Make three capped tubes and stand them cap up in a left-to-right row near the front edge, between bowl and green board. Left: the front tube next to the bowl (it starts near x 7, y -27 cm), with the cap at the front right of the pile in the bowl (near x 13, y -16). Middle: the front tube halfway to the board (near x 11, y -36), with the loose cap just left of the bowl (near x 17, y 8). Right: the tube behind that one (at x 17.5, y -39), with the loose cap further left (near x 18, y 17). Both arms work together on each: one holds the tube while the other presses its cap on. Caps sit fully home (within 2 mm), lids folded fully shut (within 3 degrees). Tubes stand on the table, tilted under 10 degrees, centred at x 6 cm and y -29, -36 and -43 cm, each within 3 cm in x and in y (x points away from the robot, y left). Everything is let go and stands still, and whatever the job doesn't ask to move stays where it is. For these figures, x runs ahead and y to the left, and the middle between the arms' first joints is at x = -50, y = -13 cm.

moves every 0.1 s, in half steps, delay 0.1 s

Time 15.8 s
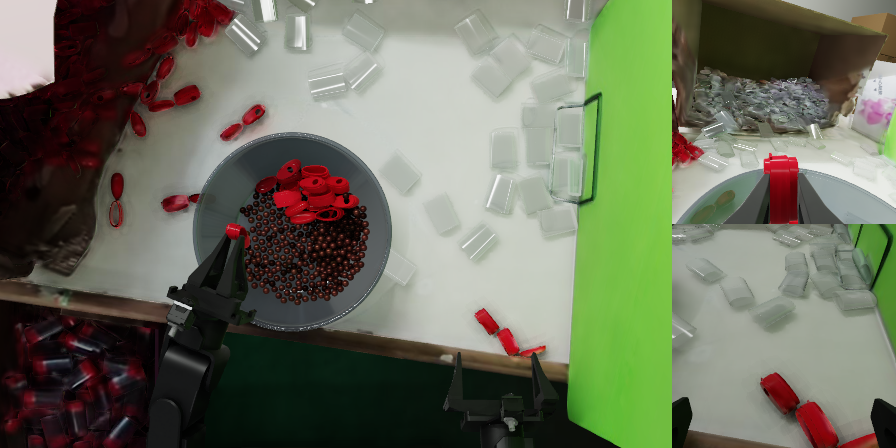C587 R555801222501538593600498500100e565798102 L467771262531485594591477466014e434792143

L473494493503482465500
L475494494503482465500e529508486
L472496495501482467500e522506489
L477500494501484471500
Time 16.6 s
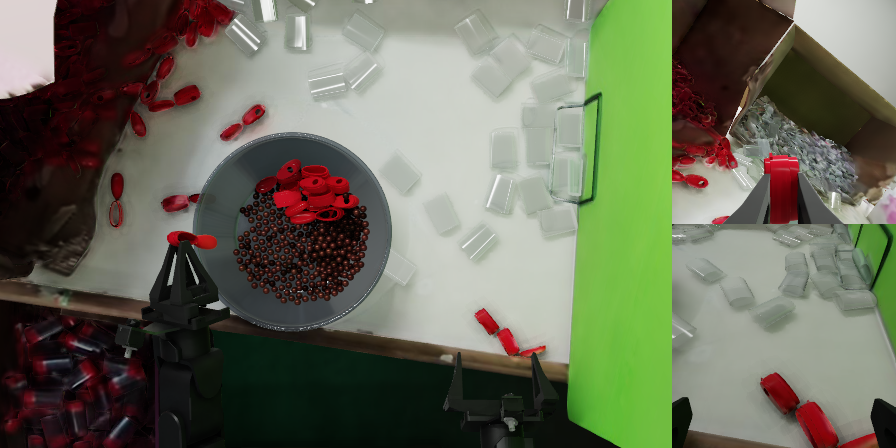C587 R555801222501538593600498500100e565798102 L449771260491477597577436492014e445795137

L490508493497484476500
L488508496495482472500
L492510497497482466500e530496506
L485512497496480468500e516496512
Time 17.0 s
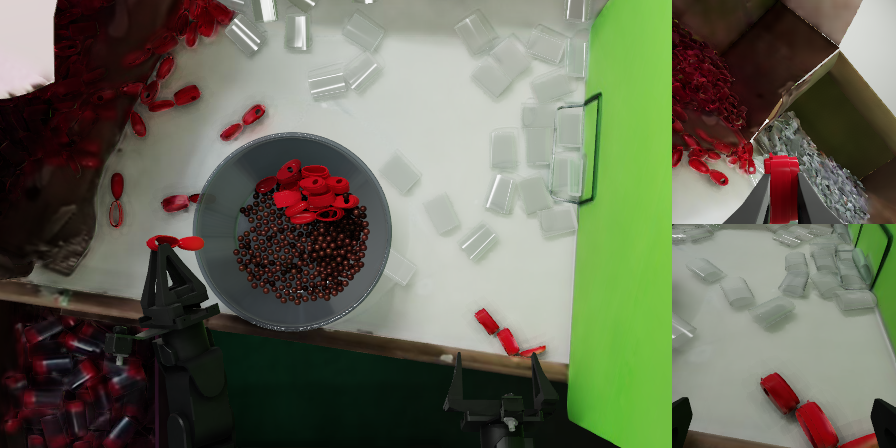C587 R555801222501538593600498500100e565798102 L443775258473485595562422505014e450795137

L481512499493482478500
L484510501494482474500
L489512502493480468500
L490518500492478470500e514490522
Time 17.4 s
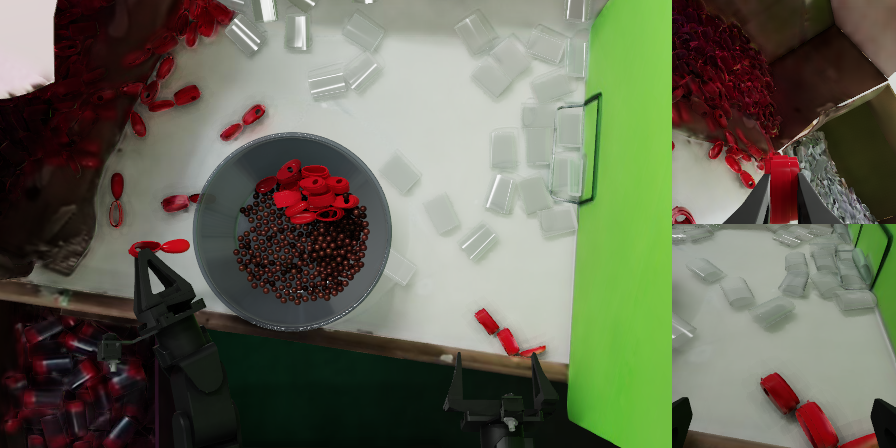C587 R555801222501538593600498500100e565798102 L436781257457497590545413519014e453794138

L484526498489478470500e498492523
L483518503489484480500
L480520503488480475500
L483528503486478471500
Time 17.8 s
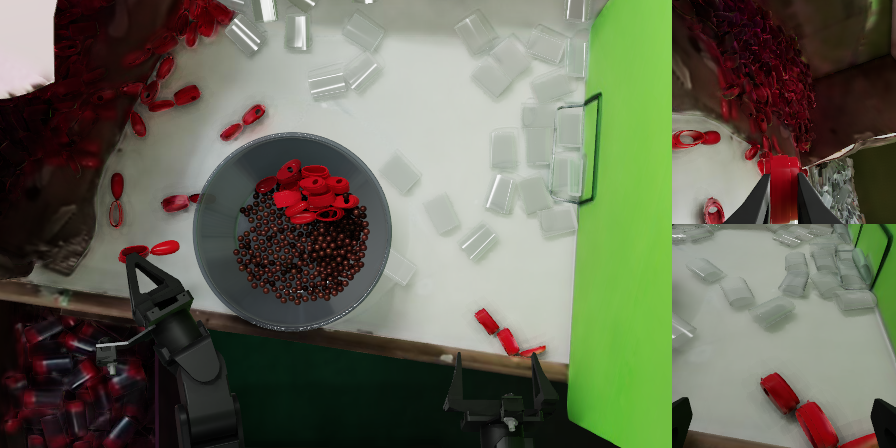C587 R555801222501538593600498500100e565798102 L429787255443515581522408533014e455793141

Re500500500 L513518506494490481500e495492521
L514526508492492480500e483494520
L492530504486490485500
Re498500499 L486528502490488486500e493492520
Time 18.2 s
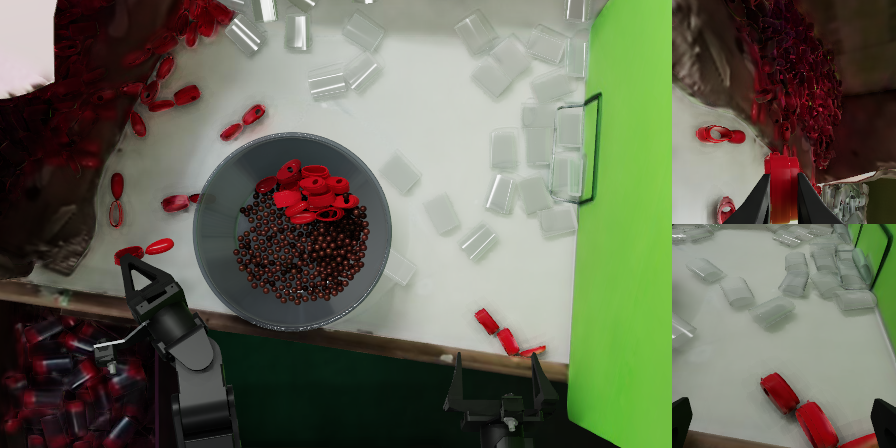C587 R555801222501538593600498500100e565798102 L427792254438530573503408540014e456791145

L495522507493488483500
L494534505485488482500
L489544505485484477500
Re500500500 L504530505492492484500e486492520
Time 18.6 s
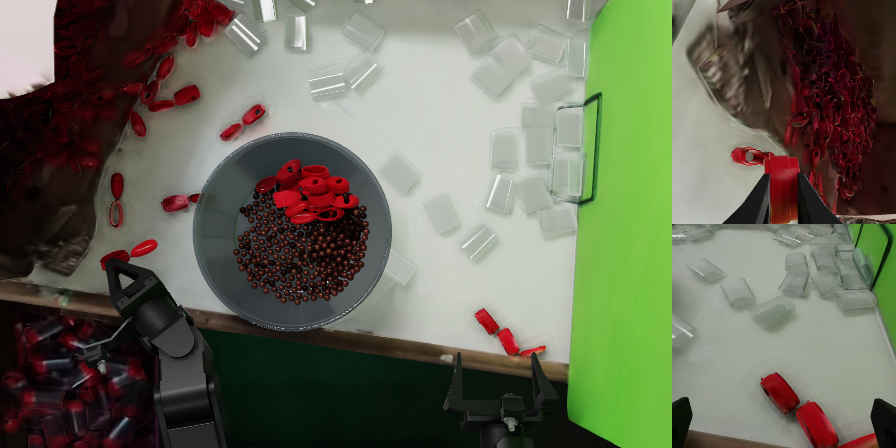C587 R555801222501538593600498500100e565798102 L421797253434542562486412545014e455790149

L524538507492496484500e485494514
L511538508489496492500
L499546502488492489500
L501534506491496491500
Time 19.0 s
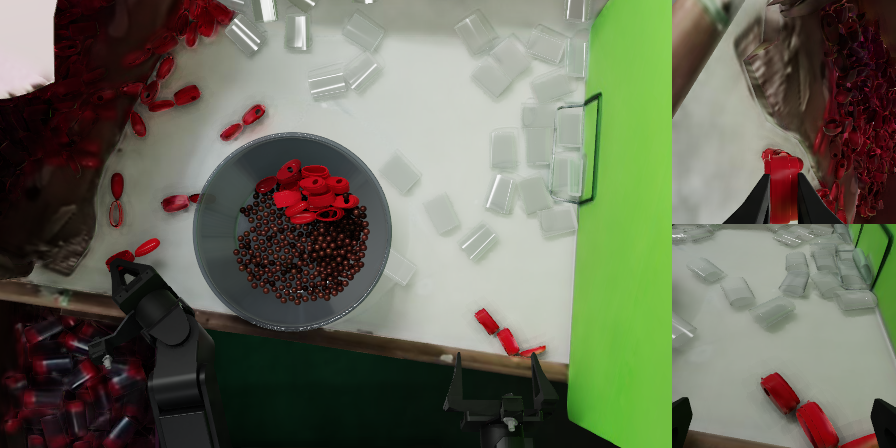C587 R555801222501538593600498500100e565798102 L422805253436553555474417549014e454789151

L509526509495498494500e479496512
L508524506493498495500e474496509
L495518504493500503500
L502518504
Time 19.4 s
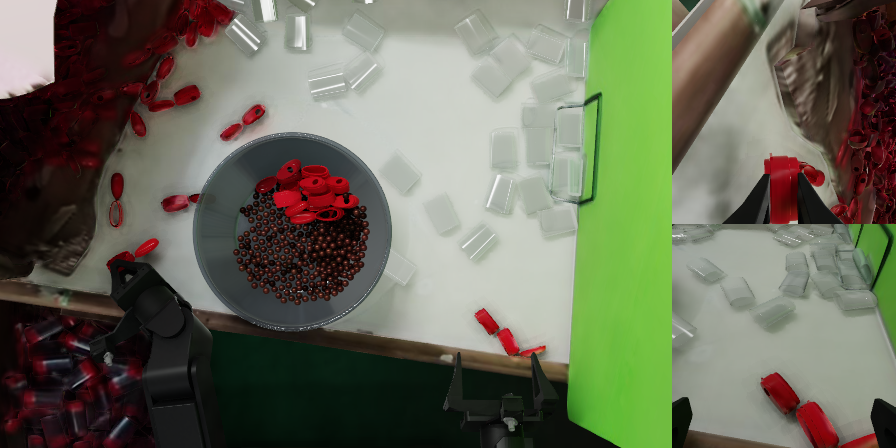C587 R555801222501538593600498500100e565798102 L421810252436558551468420550014e452788152

L508520506495500497500
L508520506493500495500e480494511
L505514506495500497500e476494510
L493502507495502507500
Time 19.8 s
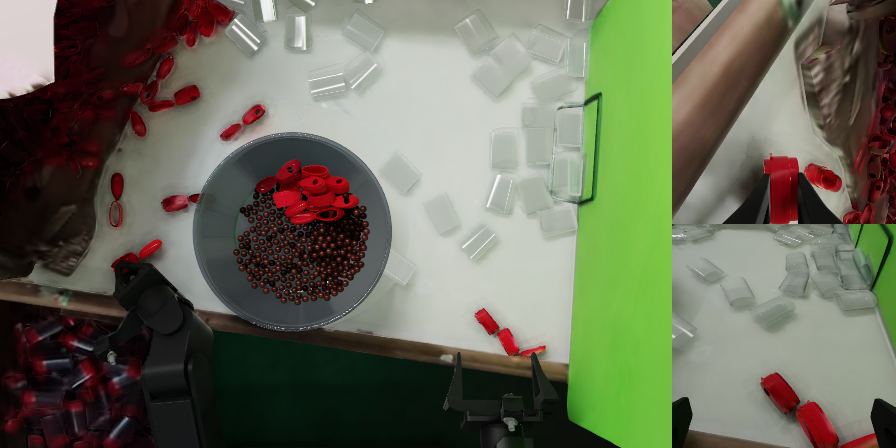C587 R555801222501538593600498500100e565798102 L421813252438561549464422551014e450788153

L501502506
L511502508
L510500507
L510498507
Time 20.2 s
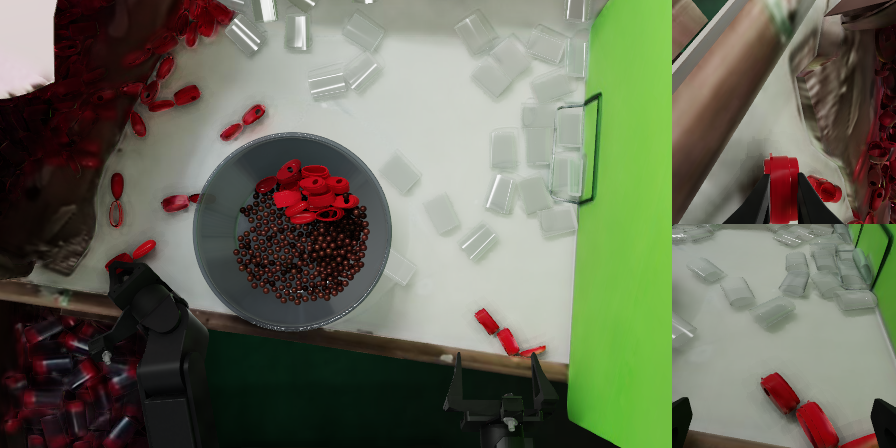C587 R555801222501538593600498500100e565798102 L419814252437561548465422552014e448788153

L510498507
L510498507
L509498509
L509498509
L510498507
L510498507
L510498507
L510498507
L510498507
L507498507
L507500505
L506502502
L504504501
